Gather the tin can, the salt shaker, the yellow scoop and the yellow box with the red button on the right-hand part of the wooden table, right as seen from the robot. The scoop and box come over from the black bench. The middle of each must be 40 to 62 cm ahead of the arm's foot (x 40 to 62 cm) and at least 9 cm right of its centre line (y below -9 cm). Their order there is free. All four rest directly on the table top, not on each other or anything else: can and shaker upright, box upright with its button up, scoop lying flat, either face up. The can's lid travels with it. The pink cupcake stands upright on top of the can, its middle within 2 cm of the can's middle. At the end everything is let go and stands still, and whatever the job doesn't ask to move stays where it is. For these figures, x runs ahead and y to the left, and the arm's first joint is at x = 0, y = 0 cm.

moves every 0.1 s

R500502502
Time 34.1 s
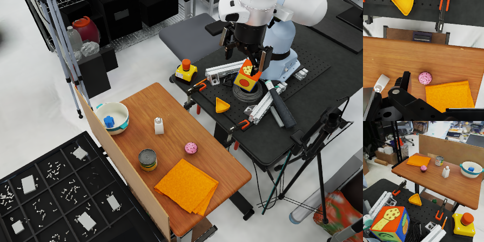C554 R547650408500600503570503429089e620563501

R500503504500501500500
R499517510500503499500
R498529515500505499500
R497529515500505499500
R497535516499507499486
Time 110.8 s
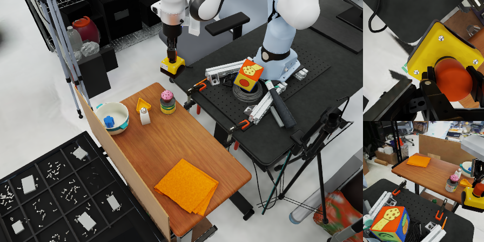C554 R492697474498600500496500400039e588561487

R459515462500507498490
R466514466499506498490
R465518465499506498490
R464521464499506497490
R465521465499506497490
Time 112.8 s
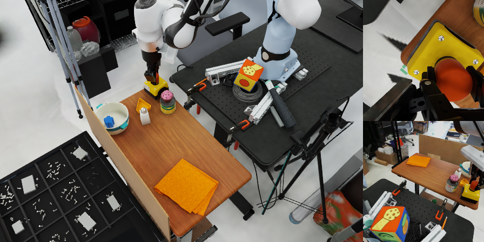C554 R475714460501600502482502402039e562570476

R494511488
R494511488
R495511488
R496510490
R497508494
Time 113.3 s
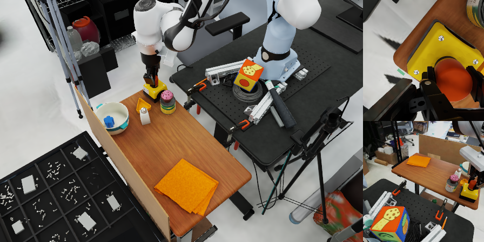C554 R474716457500600500481500402039e560571475

R497504498
hold
hold
R501499502
R502499502
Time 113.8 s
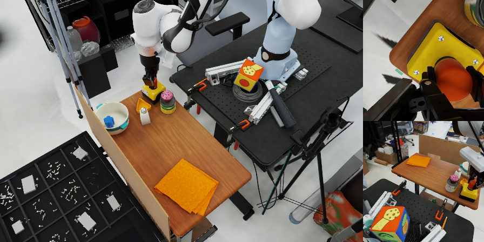C554 R473717456500600500482500402039e559572475

R502499502500499500523
R502499502500500500523
R502499502500500500523
R502499502500500500516
R502499501500500500507
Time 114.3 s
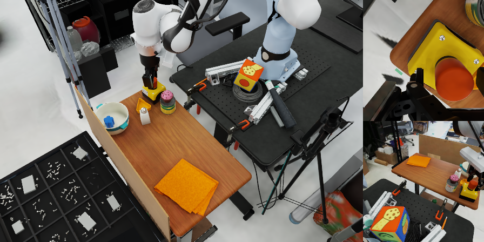C554 R473717456500600500483500402062e559572475

R502499501
R502499501
R502499501
R502499500
R502499500
R502499500
R502499500
R502494500
R501488500
R501472500
R502458501
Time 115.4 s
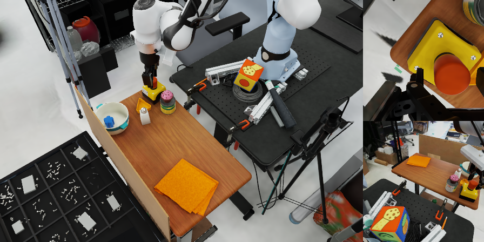C554 R473713456499600499483499402062e562571476

R503447501501500499521
R504441502501500499521
R503450502502500499524
R503462502502500499514
R502480503503500499505
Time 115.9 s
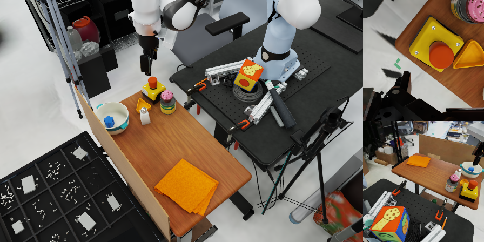C554 R473695456499600497482497402089e572565480

R501493503503500498500
R500500503503500498500
R500503502503500498500
R499502502503500499500
R499502502503500499500
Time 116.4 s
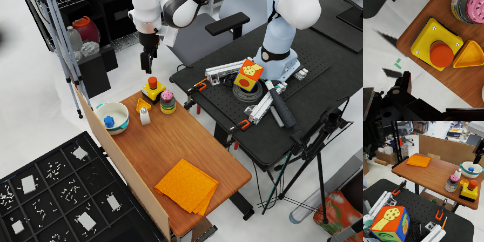C554 R474693456499600498483498401089e574564480

R498502501
R498502500
R497502499
R496501499
R496501500
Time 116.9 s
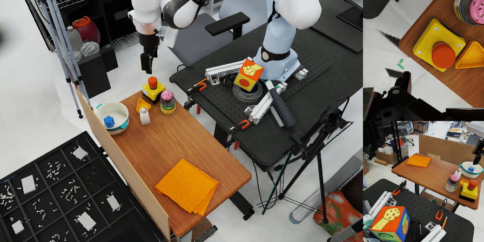C554 R474694457500600500483500401089e573565480

R497501500
hold
hold
hold
hold
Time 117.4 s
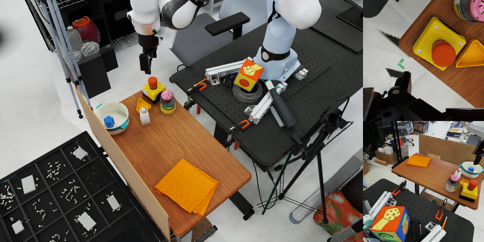C554 R473694457500600500482500402089e572565480

hold
hold
hold
hold
hold
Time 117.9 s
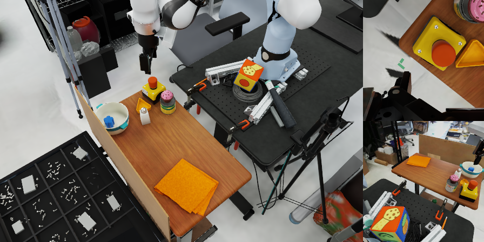C554 R473694457500600500482500402089e572565480

hold
hold
hold
hold
hold
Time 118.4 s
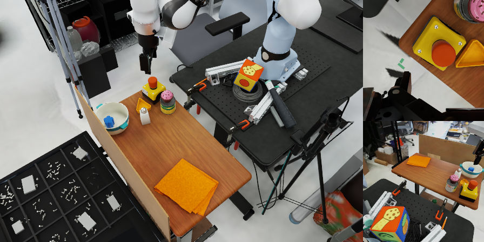C554 R473694457500600500482500402089e572565480

done
